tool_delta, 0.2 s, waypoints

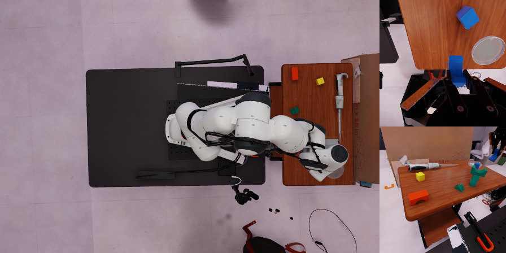R 538 1895 -253, 2 95 -31, 100 -2 2, 30. Camera 2018, -3 100 -3, 100 3 0

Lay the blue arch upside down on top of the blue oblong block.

R510503480505523515470
